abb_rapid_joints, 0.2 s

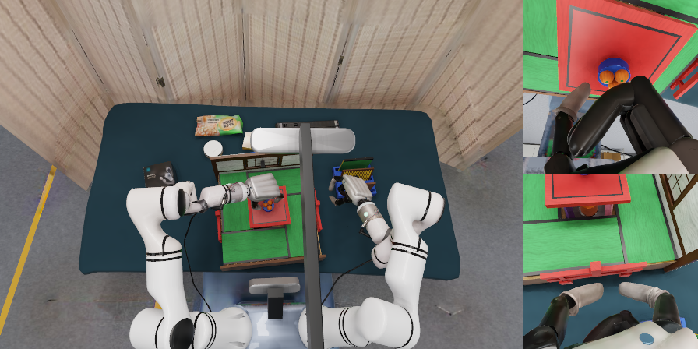R joints 79 -69 -37 -119 -32 84 24, 402 -212 173, 11 56 -82, 99 -6 9, 17, tips 14 96 115, 4 116 149, -8 77 94, -25 82 78, -43 75 77. L joints -98 -72 29 -88 83 56 -15, 371 3 174, -42 -19 -89, 34 -94 4, 48, tips 22 90 125, 44 130 144, 34 76 79, 51 74 70, 61 80 51. Camera 15 45 1238, 40 -2 -92, -3 -100 1
T_ROB_R: MoveAbsJ [78.5,-69.2,-37.4,-119.4,-32.2,84.2,23.7], vmax, fine, tool0;
T_ROB_R: g_MoveTo 16.6;
T_ROB_R: Set_thumb [14.1,96.3,114.7];
T_ROB_R: Set_index [4.4,116.1,148.8];
T_ROB_R: Set_middle [-8.0,77.4,94.1];
T_ROB_R: Set_ring [-24.7,81.5,77.5];
T_ROB_R: Set_little [-43.2,75.5,77.2];
T_ROB_L: MoveAbsJ [-98.1,-72.4,28.7,-87.9,83.1,55.6,-14.8], vmax, fine, tool0;
T_ROB_L: g_MoveTo 48.0;
T_ROB_L: Set_thumb [22.3,89.8,125.0];
T_ROB_L: Set_index [44.4,130.0,144.1];
T_ROB_L: Set_middle [34.4,75.6,78.9];
T_ROB_L: Set_ring [51.0,74.4,69.8];
T_ROB_L: Set_little [60.8,80.4,51.0];

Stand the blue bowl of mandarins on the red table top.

T_ROB_R: g_MoveTo 22.2;
T_ROB_R: Set_thumb [14.1,96.3,114.5];
T_ROB_R: Set_index [4.4,115.9,148.7];
T_ROB_R: Set_little [-43.1,75.5,77.1];
T_ROB_L: MoveAbsJ [-89.5,-66.0,29.8,-94.3,83.6,64.6,-11.4], vmax, fine, tool0;
T_ROB_L: g_MoveTo 55.9;
T_ROB_L: Set_thumb [22.0,90.4,124.3];
T_ROB_L: Set_index [44.4,129.9,144.0];
T_ROB_L: Set_middle [34.3,75.6,78.8];
